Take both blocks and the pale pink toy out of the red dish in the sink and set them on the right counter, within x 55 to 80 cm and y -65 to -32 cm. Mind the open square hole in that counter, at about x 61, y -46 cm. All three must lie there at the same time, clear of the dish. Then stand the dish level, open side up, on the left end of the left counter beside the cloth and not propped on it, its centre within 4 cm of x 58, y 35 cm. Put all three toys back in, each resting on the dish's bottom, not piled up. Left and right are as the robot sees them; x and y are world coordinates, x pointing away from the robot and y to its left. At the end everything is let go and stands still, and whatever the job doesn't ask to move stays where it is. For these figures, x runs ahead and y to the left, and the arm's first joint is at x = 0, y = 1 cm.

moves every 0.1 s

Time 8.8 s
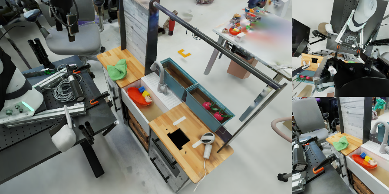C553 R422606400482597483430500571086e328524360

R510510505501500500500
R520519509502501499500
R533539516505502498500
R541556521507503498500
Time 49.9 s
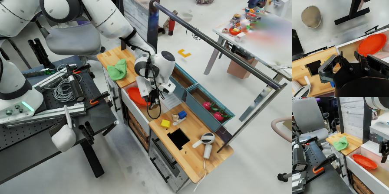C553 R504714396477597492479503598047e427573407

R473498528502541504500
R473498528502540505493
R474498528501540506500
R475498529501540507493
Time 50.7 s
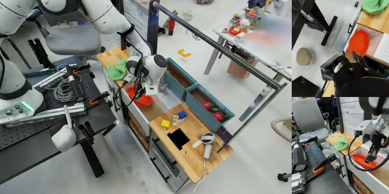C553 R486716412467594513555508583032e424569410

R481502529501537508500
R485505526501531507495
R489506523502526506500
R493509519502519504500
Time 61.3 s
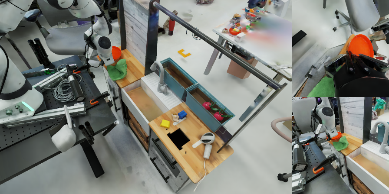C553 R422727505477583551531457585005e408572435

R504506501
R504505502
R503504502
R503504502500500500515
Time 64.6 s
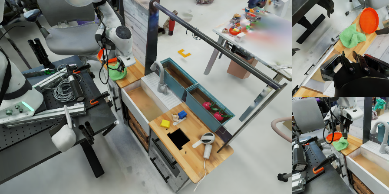C553 R466699453488595530526474593035e406546415

R552495439491502499500
R555498440491502499505
R557503440491503499500
R559508439491503499505
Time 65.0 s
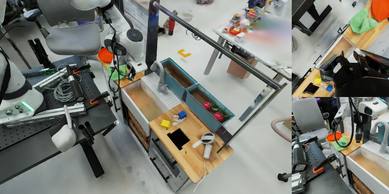C553 R483697432493597521525481595041e409548411

R560511438491503499500
R561514437490502499505
R563515437490502499500
R565517438490502498505
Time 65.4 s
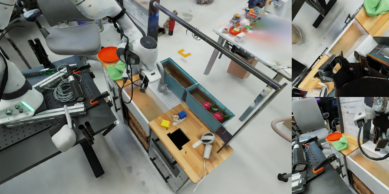C553 R501699412497599511525490596047e417555408

R566518438491503498500
R564520437491503498500
R562521436491503498500
R559526438491502499505
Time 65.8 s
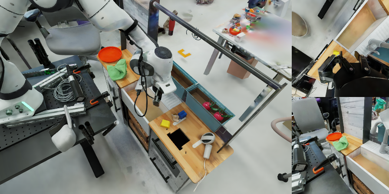C553 R519702391501600502526497597051e425566404

R556530441491502499505
R542535457493502499500
R529539470495502500500
R509534486497502501500
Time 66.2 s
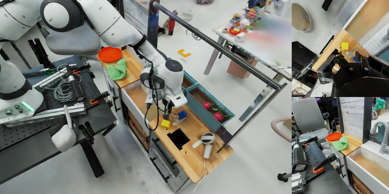C553 R530710376503600496526503596055e432578399

R496526496498502501500
R495514502
R498506504
R500502505
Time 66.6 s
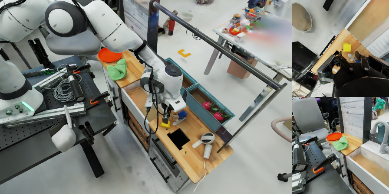C553 R529715375502600494526505597055e433583398

R500501504
R500501504
R499501504
R499501503
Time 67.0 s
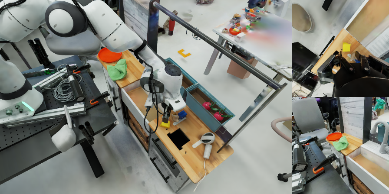C553 R529715376503600494527505596055e433583398

hold
hold
hold
R499500498
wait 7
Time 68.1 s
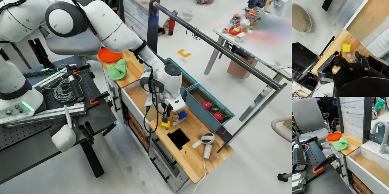C553 R529715376502600494528505596055e433583398

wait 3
R506512500
R512525498
R513535497
R512543496
R509540497
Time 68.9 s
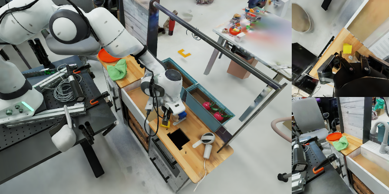C553 R529723375502600495528505596055e434588397

R507534499
R506525501
R506518502
R504512502
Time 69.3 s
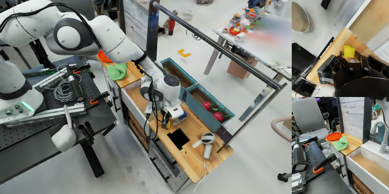C553 R529729374502600494527505596055e435594396

R503509501
R503507501
R503507501
R503506501
R503506501
R503506501
R503506501
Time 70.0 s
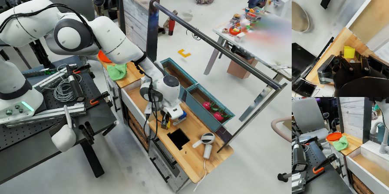C553 R528730374502600494527505596055e435594396

R503505501500501499460
R504504501500501499460
R504503501501501500460
R503501501501500500460
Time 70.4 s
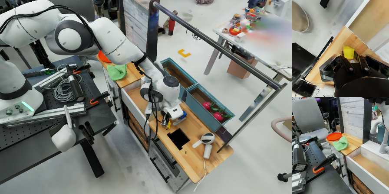C553 R529731374503600494528505596041e435595395

R501501501501500500460
R499501501501500501460
R498501501
R498501501
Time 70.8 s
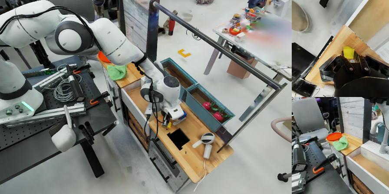C553 R530731374503600494528505596041e435596395

R498501501
R498501501
R488485502
R479469503
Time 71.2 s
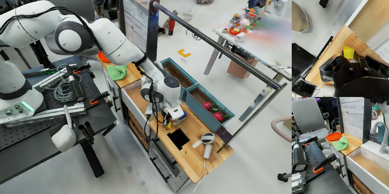C553 R530731374503600495529504596041e435595395

R487456504
R499443505
R501450504
R496463500
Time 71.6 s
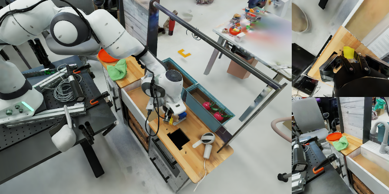C553 R532721377504600497530502596041e434588396

R490478496497498501490
R487487494497498502490
R486492495497498502490
R488496495
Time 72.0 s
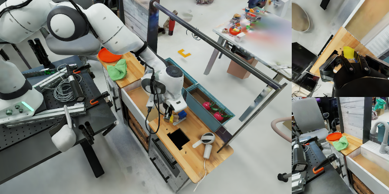C553 R531716376503600495528504596041e433585397

R490499495
R494501496
R498501497
R502501499
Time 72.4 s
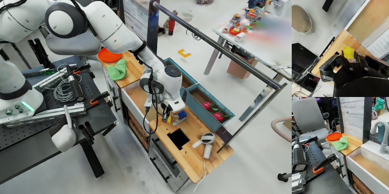C553 R528716375501600494528505596041e433583397

R504501500
R504501500
R504501501
R503501501
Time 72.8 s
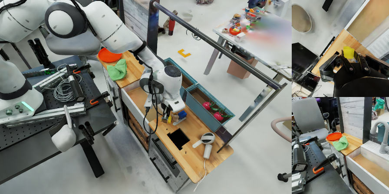C553 R528716375502600494528505596041e433582398

R502501501
R502502501
R502502501
R502502501
R487494510500498500490
R472486518500496500490
R459482535500491501490
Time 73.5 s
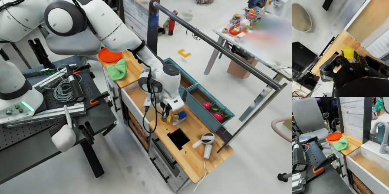C553 R527715377503600493525506597041e432580400

R449478549501487502490
R443476561501484503490
R439476566501482503490
R439478566501481503490
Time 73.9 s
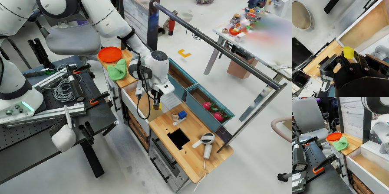C553 R514711396502600494509506599041e425569408

R441480565502481503490
R443481563502481503490
R446481561501481503490
R447481561501481502490
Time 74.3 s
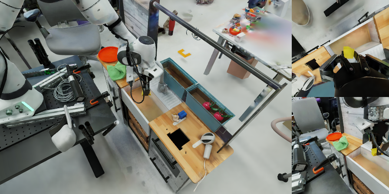C553 R498708418500600495488505599041e417560415

R448482562501481502490
R449482563501481502490
R450483562501481502490
R451483562501481501490
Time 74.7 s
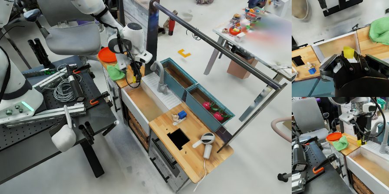C553 R484704440499600496467504594041e408554421

R452484562501481501490
R452486562501481502490
R453487563501482502490
R453490563501482502490
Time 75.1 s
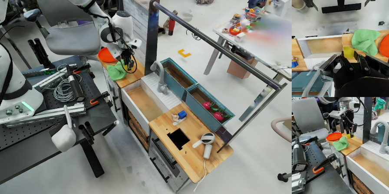C553 R469702462499600497448502585041e401551426

R454491564501482502490
R454495565500483502490
R456497567500483503490
R458503570500483503490
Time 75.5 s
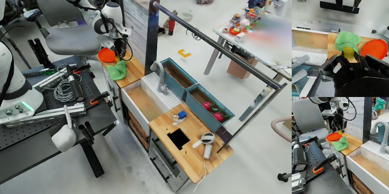C553 R453700483498600499431500572041e394551432

R461509572500483503490
R464522573499484502490
R466533574499484502490
R469549566499485502490
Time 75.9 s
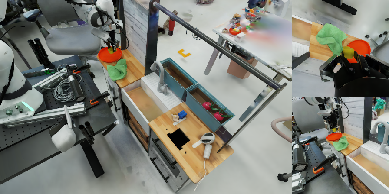C553 R438703505496600500418497557041e390557439

R472561559499487502490
R483564538498492501490
R493563520498495501490
R502551507
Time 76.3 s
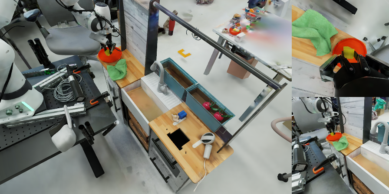C553 R429720516495600498413496548041e390571447

R506539501
R507527500
R506520500
R505514500
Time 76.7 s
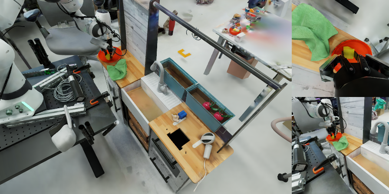C553 R429728515495600497412497548041e391577449

R505511499
R505508499
R505506500
R505505500
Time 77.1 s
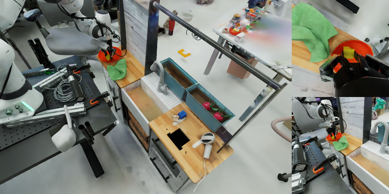C553 R429729515495600498412497548041e391578449

R505505500
R505505500501501500516
R504505501501501500516
R503504501501501500516
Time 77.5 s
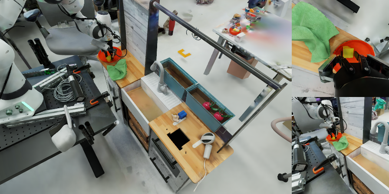C553 R430729514496600498413497548052e391579449

R501502502500500501509
hold
hold
hold
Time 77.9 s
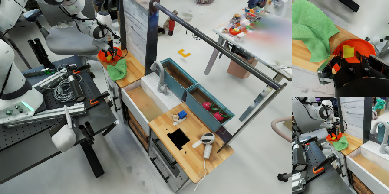C553 R430730515495600499413497548057e392580449

R498499498
R499500498
R499500498
R499499498
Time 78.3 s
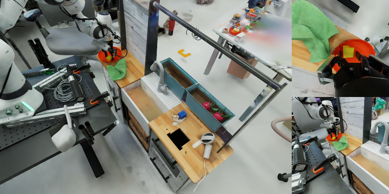C553 R430730515495600498413496548057e392580449

hold
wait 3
R497482493
R494465486
R495442483
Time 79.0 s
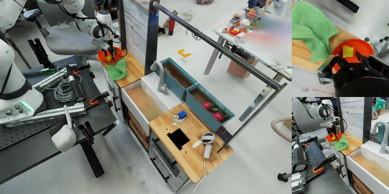C553 R430727515495600498413496548057e392577448

R496423481500501499500
R512424465499504498500
R527433449498507497500
R542455433497510497500
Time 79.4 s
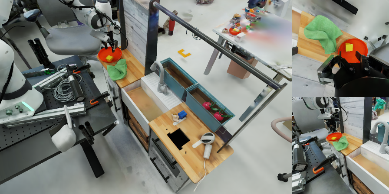C553 R436708509497600499414498552057e391562442

R549473426497511496500
R552487424498511496506
R552493426499511495506
R553496429500511494507
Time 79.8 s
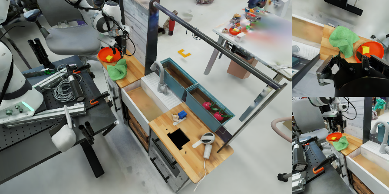C553 R455705488499600496421502562063e396556434

R553497431500511494500
R553498433500511493500
R553499434500511493500
R554501434501511493505
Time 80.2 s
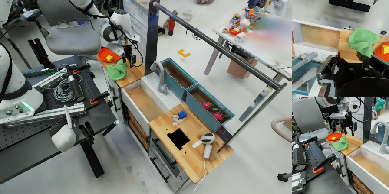C553 R472705467504600495430506571066e403556428

R555504434501511493505
R557507433501511493505
R558510434501511493500
R560511435501511493500
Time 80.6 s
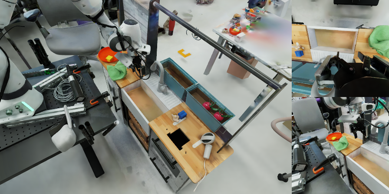C553 R489707445508600494439510578073e411558421

R563512438501511493500
R565512438501511493505
R567512439501511492505
R568512438501511492505
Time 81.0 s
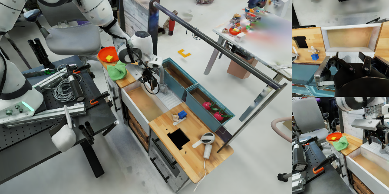C553 R507709424512599493449512585078e420563413

R569512438501511492500
R569512438501511492500
R569511437501511492500
R566510439501510493505
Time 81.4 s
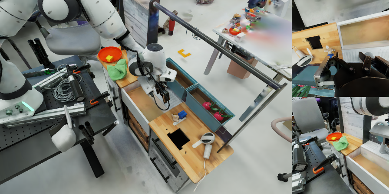C553 R526711403517598491460515590080e428572403

R563509440501510494505
R553509451502508495500
R543509461501507495500
R524510477501504496500
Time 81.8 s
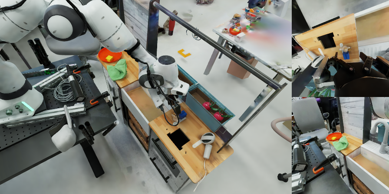C553 R540712385521597490469516594084e433580395

R508511491501503497500
R501509501
R501505505
R503501505
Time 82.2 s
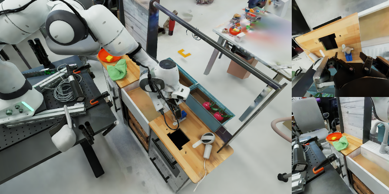C553 R540715382520597490471516594084e434583393

R504500505
R503500504
R502501503
hold
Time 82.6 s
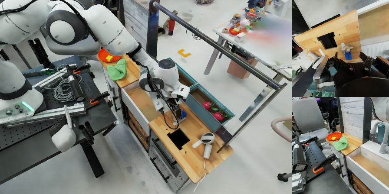C553 R541715384523597491471515595084e434583394

hold
hold
R500499498
R500499498
R500499498
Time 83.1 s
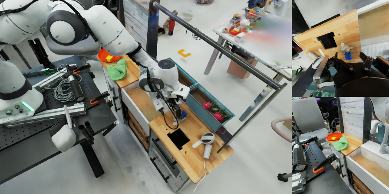C553 R541715384523597491471516594084e434584394

hold
hold
hold
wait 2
R512512502501503498500
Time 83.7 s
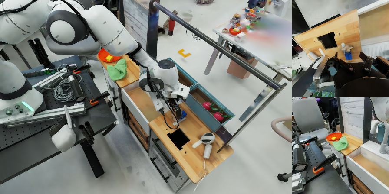C553 R541715384523597491471516594084e434585394

R525525504501506497500
R528536503501507496500
R525544501501507496500
R516541499501506498500
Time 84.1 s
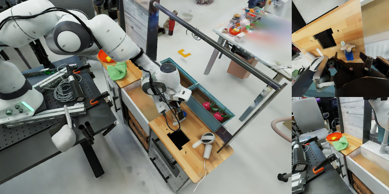C553 R546723385526596490475516595084e435594394

R509533498501505498500
R507521497501504499500
R506513496501504499500
R504506496502504499500
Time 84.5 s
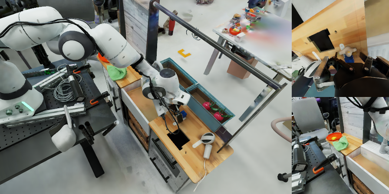C553 R547730385526596490475517595084e435602394

R500504496502504499500
R500502496502503499500
R500502497502503499500
R499502497502503499500
